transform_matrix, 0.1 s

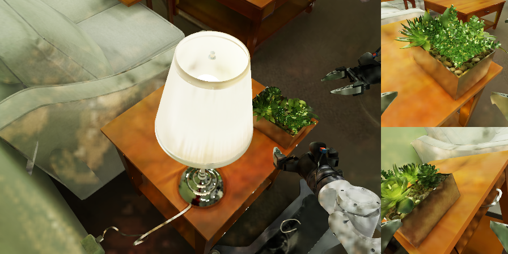R 437 -246 110, 56 76 -32, 66 -65 -39, 107. L 354 70 127, 69 -50 -52, -59 -81 1, 108. Camera 239 580 849, 43 -37 -82, -65 -76 0
right matrix: 0.503 0.655 0.564 0.437 -0.008 -0.649 0.761 -0.246 0.865 -0.387 -0.321 0.110; gripper: 0.107
left matrix: 0.431 -0.586 0.687 0.354 -0.297 -0.811 -0.505 0.070 0.852 0.013 -0.523 0.127; gripper: 0.108

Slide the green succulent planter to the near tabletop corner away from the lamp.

right matrix: 0.506 0.645 0.572 0.435 -0.012 -0.658 0.753 -0.250 0.862 -0.388 -0.325 0.109; gripper: 0.108
left matrix: 0.434 -0.581 0.689 0.355 -0.303 -0.814 -0.495 0.075 0.849 0.006 -0.529 0.125; gripper: 0.109
